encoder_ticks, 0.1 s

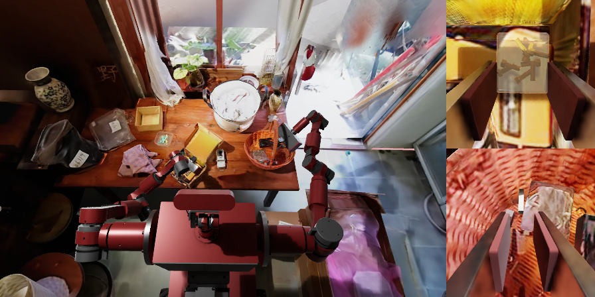R joints 165 -74 -59 -7 3 114 -129, 571 -352 112, -33 59 -74, 90 43 -6, 18. L joints -111 -96 145 -108 -9 106 -24, 466 122 68, 25 -19 -95, -60 -80 1, 36. Camera -160 -45 1350, 51 0 -86, 1 -100 1
3928,1209,1375,1971,2086,3341,577,18,782,959,3703,822,1945,3260,1780,36

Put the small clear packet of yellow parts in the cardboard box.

3913,1195,1376,1953,2085,3340,569,18,782,959,3702,822,1945,3260,1780,24
